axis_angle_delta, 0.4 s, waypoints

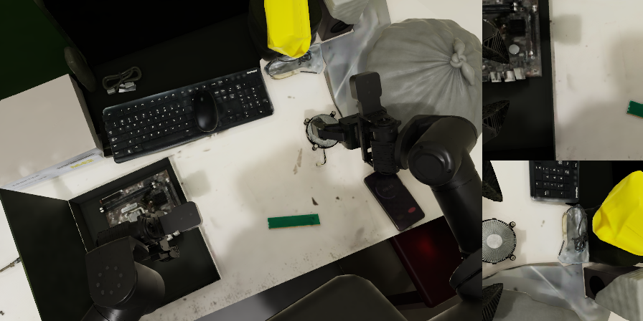R 377 -344 179, 56 -12 -82, -22 -98 0, 95. L 313 128 118, -2 -17 -99, -99 11 0, 49. Camera 198 3 1117, 19 -10 -98, -47 -88 0

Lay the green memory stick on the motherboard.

right position: 0.0 0.0 0.0; gripper: 9.4
left position: -5.5 -15.0 -3.3; rotation: -0.44 0.12 -0.89 10.2; gripper: 5.0
